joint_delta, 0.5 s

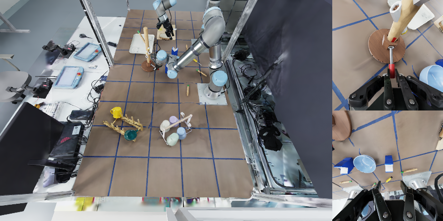R joints 93 -84 99 -78 -81 17, 381 -180 216, -48 14 -86, -28 -96 0, 64. L joints -93 -111 -122 -24 63 32, 526 91 49, 17 -46 -87, -63 -73 26, 19. Camera 447 1137 1015, -2 -49 -87, -100 -1 3

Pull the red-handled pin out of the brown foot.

R500500500500500500501 L507509489501498507482
